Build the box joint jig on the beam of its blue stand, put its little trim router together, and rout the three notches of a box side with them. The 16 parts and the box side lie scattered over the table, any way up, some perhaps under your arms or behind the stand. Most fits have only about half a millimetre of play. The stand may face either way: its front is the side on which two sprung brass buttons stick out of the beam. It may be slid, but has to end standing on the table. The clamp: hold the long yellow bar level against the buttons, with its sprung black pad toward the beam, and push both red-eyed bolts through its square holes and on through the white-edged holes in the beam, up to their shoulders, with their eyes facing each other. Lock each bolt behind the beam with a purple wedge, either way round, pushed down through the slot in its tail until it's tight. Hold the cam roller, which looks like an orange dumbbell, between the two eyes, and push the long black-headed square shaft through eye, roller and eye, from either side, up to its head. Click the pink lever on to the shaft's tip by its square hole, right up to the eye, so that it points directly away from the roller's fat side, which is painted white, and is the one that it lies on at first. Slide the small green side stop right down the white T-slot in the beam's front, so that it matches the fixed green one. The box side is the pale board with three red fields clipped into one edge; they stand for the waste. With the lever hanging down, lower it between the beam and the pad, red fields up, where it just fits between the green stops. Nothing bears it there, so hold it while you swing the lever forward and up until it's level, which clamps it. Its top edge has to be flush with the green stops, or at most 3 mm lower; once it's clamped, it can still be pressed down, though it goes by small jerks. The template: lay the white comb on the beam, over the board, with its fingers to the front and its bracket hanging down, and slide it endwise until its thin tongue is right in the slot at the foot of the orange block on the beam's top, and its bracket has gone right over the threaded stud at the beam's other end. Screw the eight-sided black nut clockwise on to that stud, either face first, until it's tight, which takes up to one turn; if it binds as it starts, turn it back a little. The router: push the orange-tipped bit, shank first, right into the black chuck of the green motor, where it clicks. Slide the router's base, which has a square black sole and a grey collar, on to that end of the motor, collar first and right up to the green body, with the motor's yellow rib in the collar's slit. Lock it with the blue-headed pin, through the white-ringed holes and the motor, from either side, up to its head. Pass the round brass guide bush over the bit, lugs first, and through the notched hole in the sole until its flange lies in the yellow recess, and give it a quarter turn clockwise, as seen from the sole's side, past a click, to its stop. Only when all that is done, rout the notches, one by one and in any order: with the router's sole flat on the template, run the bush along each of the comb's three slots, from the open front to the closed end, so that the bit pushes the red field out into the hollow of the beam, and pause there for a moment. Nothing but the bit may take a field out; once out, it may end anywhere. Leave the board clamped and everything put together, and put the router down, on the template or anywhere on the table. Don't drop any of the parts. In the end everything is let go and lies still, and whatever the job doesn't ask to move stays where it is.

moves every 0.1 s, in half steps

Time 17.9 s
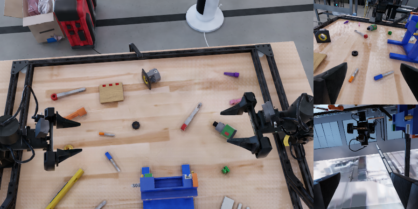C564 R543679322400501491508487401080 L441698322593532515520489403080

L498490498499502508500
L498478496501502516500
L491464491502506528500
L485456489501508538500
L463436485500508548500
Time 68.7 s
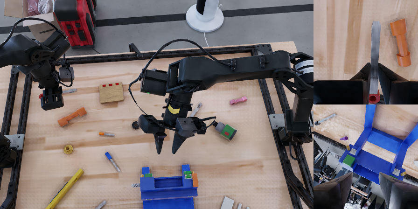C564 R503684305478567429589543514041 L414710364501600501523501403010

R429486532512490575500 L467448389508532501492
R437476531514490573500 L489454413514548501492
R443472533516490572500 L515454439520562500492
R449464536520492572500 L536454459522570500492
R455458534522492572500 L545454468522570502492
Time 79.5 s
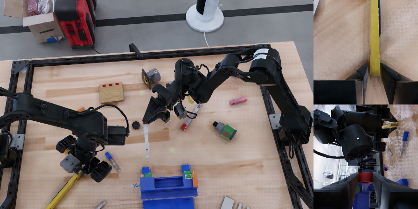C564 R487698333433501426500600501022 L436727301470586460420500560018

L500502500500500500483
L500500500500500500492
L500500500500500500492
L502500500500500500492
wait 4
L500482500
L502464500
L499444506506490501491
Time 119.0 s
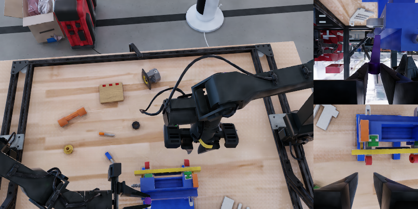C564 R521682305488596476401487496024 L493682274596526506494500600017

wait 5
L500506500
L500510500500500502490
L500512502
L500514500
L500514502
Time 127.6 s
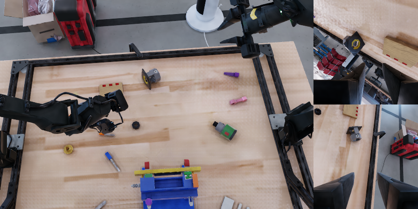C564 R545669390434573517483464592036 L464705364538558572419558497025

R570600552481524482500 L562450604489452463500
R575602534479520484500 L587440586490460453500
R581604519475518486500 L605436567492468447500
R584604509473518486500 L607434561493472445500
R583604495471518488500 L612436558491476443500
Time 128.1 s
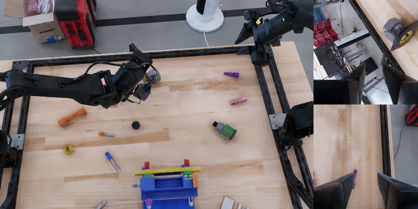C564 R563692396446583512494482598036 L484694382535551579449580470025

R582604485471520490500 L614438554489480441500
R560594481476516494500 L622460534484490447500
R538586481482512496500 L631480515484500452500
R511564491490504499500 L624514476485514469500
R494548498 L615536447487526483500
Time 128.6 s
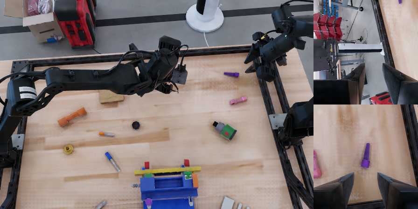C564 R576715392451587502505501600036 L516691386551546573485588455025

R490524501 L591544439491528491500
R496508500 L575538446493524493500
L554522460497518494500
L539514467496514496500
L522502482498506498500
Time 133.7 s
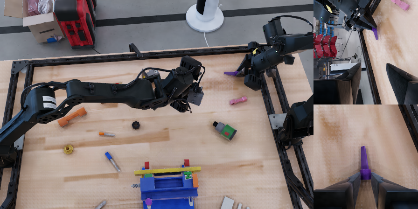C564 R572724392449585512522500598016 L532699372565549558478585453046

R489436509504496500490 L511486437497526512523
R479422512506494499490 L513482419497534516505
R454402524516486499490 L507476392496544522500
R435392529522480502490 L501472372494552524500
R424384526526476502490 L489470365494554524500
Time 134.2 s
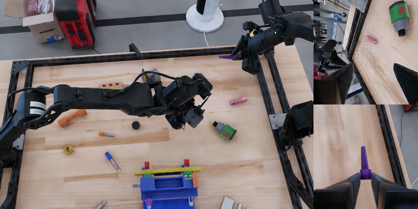C564 R561702398447584515511489599016 L533694347572562531448577463059

R420386517526478504490 L481468364494554522500
R421386503526478506490 L469468369494552520500
R422386493524478506490 L463468370494552520500
R427386480522478506490 L452464374493552517500
R430384470521478508490 L442466377491550517500
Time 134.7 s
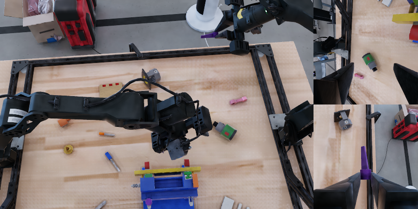C564 R542674398440577521492468595016 L525685314566575494425565488059

R435384460521478510490 L444468399493542515500
R440384455521480512490 L451470418493536511500
R447386443521480512490 L463478443495526508500
R453386436521480512490 L469484457496518506500
R460392424519478510490 L484492481498508502500
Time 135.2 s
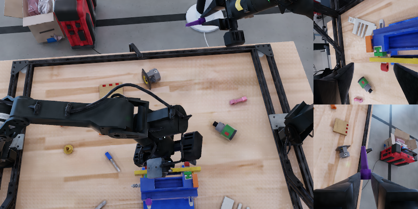C564 R527645385429567522480451585016 L515679296556579475419558504059

R463398417517478509490 L495498494
R464410405517474507490
R467420395520472504490
R466448385521470494490
R464472377523468488490
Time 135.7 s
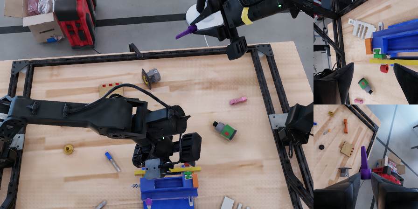C564 R517626359424563514461438568016 L514678296556579474419559505059

R464510377526468478490
R464538381529468470490
R467564391535468465490
R470578399539470463490
R478588404545470464490
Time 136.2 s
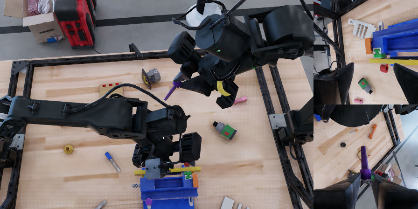C564 R509639330440579515428439533016 L514678296556579474419559505059

R491554445528482478490
R499518484511494493490
R500496504
hold
hold
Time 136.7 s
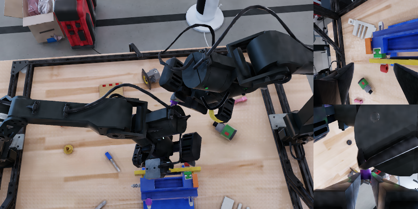C564 R508644325445581519422441523016 L514678296556579474419559505059

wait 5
R512492497506492502490
R523482494512486503490
R541470491524476504490
R551464490532468507490
R571458494544458508490
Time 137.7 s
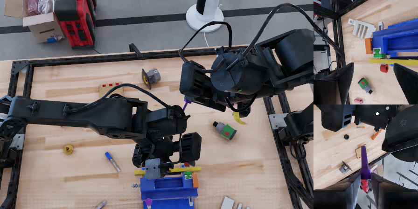C564 R517638323438575521423437497016 L514678296556579474419559505059

R583454495551452508490
R579474467546444504490
R567498437538440499490
R550534406523444490490
R535550389509450483490
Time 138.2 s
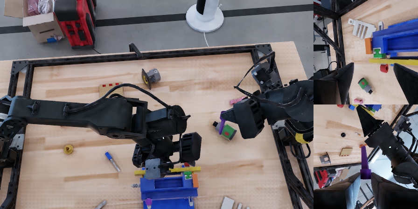C564 R533636309429570510438446443016 L514678296556579474419559505059

R532560382500458476490
R534562382496464476490
R541568389500470474490
R545570391502472474490
R534584403516482475490
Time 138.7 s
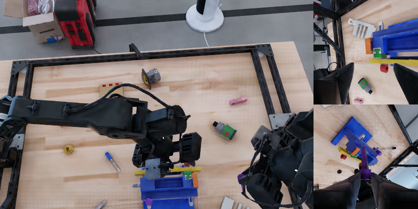C564 R542651282445583492446457428016 L514678296556579474419559505059

R523594414530492480490
R474588456548512500490
R431570490559524517490
R404548516564528531490
R402536522563524535490
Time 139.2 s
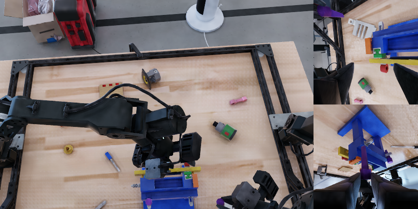C564 R531671273442573536438490422016 L514678296556579474419559505059

R416532519553516533490
R431534514544510526490
R463538507525504514490
R486542503509502507490
R498526502
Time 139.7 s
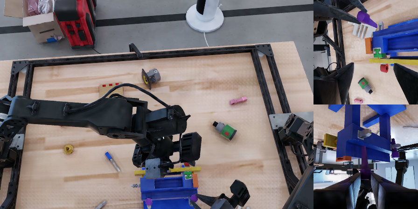C564 R520680276436552556434500425016 L514678296556579474419559505059

R500510500
hold
hold
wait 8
R500500502498500498490
R500500502
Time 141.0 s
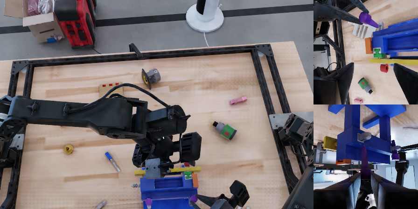C564 R520681276436552556434499425016 L514678296556579474419559505059

R500504502
R500512502
R500512502
R500512500
R498512500
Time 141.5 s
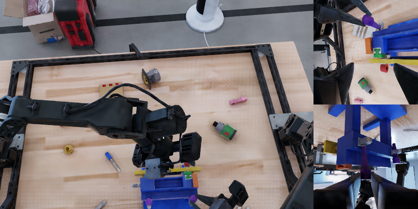C564 R520683276436552556434499425016 L514678296556579474419559505059

R500510500
R500510502
R498510502
R500512500
R500512500
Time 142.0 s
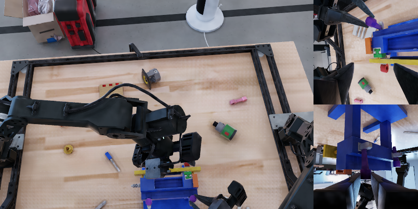C564 R520686277436552556434499425016 L514678296556579474419559505059

R500506502
hold
hold
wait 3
R500508500498500500508
R500516502
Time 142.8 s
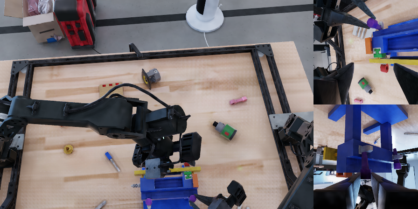C564 R520687277436552556434499425016 L514678296556579474419559505059

R500520500
R500522500
R500518500
R498514500
R500512500
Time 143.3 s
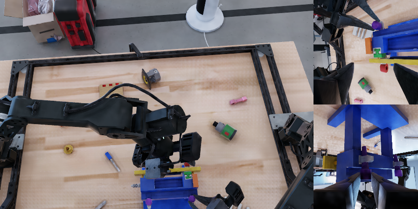C564 R520691277436553556434498425017 L514678296556579474419559505059

R500512502
R500514500
R500516502
R500512500
R500508500
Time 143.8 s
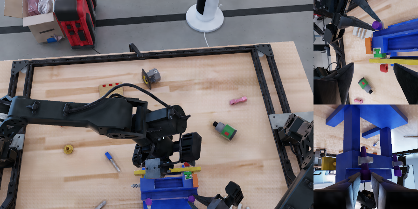C564 R519692277434551555434497425017 L514678296556579474419559505059

R500508502
R500508502
R502510500
R502510500
R502508500
R500508500
R502508500
R502508502
R500508500
R502508500
R500508500
R500508500
R502508500
R500506500
R500500500
R502494500
R502496498
hold
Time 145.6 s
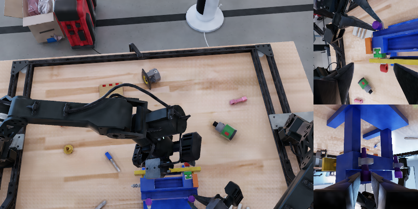C564 R519692277436553556434498425017 L514678296556579474419559505059

hold
hold
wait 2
R500500500502500500514 L487496489502504504471
R500500500500500500511 L474492478501508508471
R500502500500500500507 L453492460503514512482
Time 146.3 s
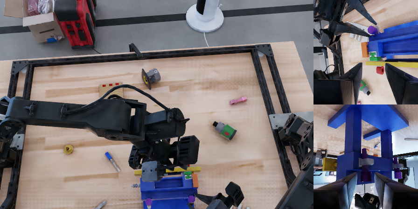C564 R520692277436553556434499425027 L511678293552581473417555508033

L438494447503520514500
L421514431504526520500
L410534420506530525500
R506494495 L402550420508532527500
R511488487 L400552425510532527500
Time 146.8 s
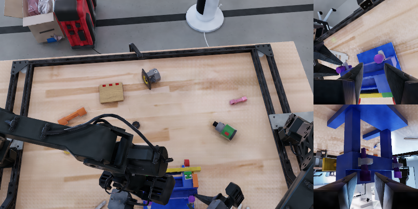C564 R520691276436553556434498425027 L490684275528590468413538531031

R524480478 L395552433510532527500
R530476474 L393550439510532525500
R528478476498500498500 L388550446510532525500
R521482484 L385548454510532525500
R511490493 L381548462510532525500
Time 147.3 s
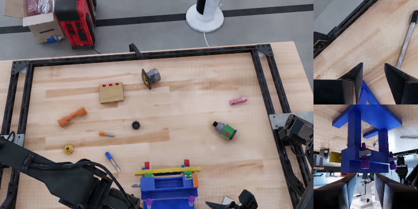C564 R526687271436553555434498425027 L464695262502596471418518555031

L378550468510530523500
L379554478508528521500
L383558486508524519500
L408562492507518513500
L432562494505512508500
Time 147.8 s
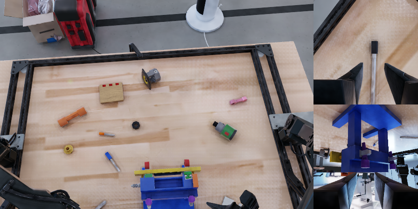C564 R526686271436553555434498425027 L434710257479596482432499574031

L464554495502506504500
L484546495
L496526498
L500510500
hold
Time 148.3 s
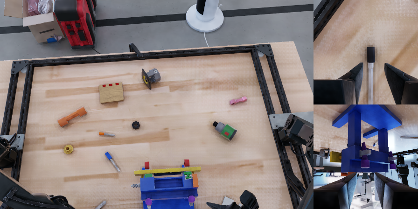C564 R526686271436553555434498425027 L431717256478596482433499575031

hold
hold
L504506502
L506512504
L511522507500498498500
L517528511
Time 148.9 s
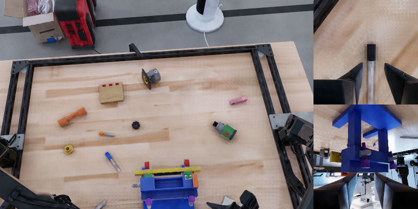C564 R526686271436553555434498425027 L432720257478596482433499574031

L509534507
L500536500
L494530496
L496522498
L498512500
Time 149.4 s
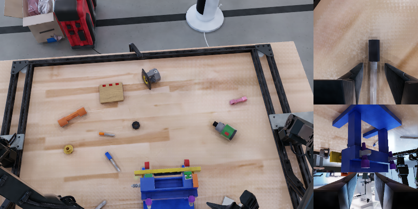C564 R526686271436553555434498425027 L433727258479596482433499574031

L498504500
hold
hold
L500500500500500500469
L500500500500500500469
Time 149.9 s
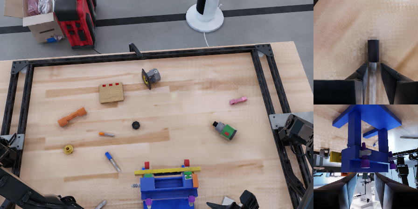C564 R526686271436553555434498425027 L433728258479596482433499574014

L500500500500500500483
L500500502500500500492
L500500500500498500492
L500500500500498500492
hold
hold
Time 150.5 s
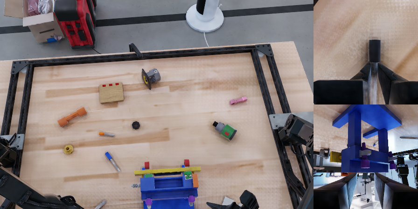C564 R526686271436553555434498425027 L433728258479596482432499573010

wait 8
R500500500500500502508 L502482500
R500500500500500500508 L502464500
R500502500500500500505 L512440505496492500492
L521426512492484499492
L549416534482462498492
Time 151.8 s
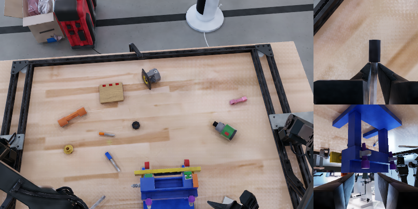C564 R526687271436553555434498425035 L436715260481595476426502567010

L572414554474442498492
L584418569470434495492
L582422571470434493492
R495490514501496494500 L588434576471436492492
R490482527501492486500 L596444576469438491492
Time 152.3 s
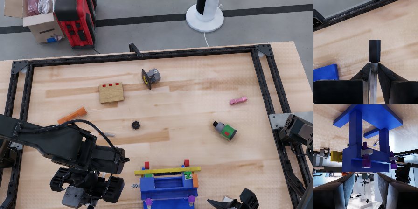C564 R526685273436555554435500424035 L457697277507586449402516515010

R480472548500484476500 L598454580469442489492
R473466562498476472500 L599460585471444490492
R455478585502460474500 L595470592473448490492
R442494597504446480500 L590472598473452488492
R439498609514440495500 L582472603473456488492
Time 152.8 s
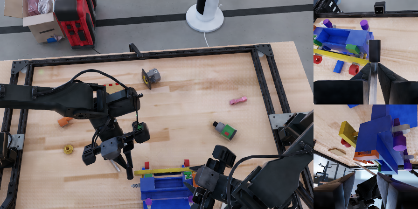C564 R515681293435567536463513408035 L481688300541569441409523465010

R447492610521438510500 L575474609473458488492
R463482607534446521500 L565474616475460488492
R475472604544452530500 L558474621477462486492
R496466598551462532500 L541476608481468488492
R506462593555468535500 L528478593483476489492
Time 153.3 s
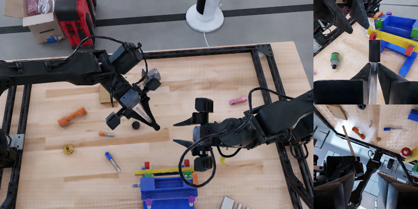C564 R509675319413544522498542409035 L495683328566552446429521433010

R506466577554480531500 L517486566487484493492
R499474564544488526500 L510490551491488493492
R483490535525494512500 L506494527496492496492
R468504517508498505500 L503498506
R476506504
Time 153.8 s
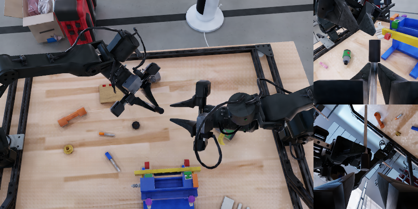C564 R506672330406526523498562422035 L497682337572547449435519427010

R492502503
hold
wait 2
R492500499
R486504501
R474504504
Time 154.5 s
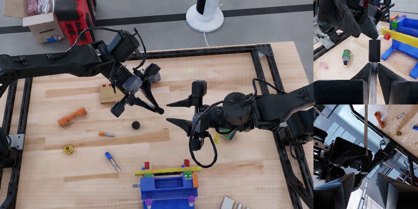C564 R503673331406526523498562421035 L497681336572547449435520427010

R465508507
R469506505
R478504504
R490500503
R496498502
